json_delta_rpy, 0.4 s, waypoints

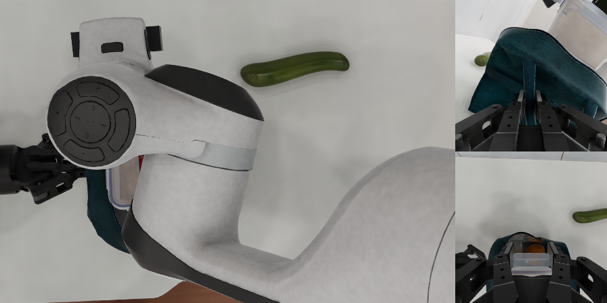R 392 79 260, 37 1 -93, 3 -100 0, 43. L 338 175 108, 2 -100 -4, -83 -4 55, 12. Camera 142 -23 1010, 22 -1 -97, -5 -100 0

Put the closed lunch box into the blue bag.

{"right": {"position": {"x": 2.0, "y": -1.5, "z": -20.3}, "rotation": {"roll": -0.2, "pitch": -0.3, "yaw": -0.7}, "grip": 0.03}, "left": {"position": {"x": 0.1, "y": 0.2, "z": 0.0}, "rotation": {"roll": 0.0, "pitch": 0.0, "yaw": -0.1}, "grip": 0.00}}
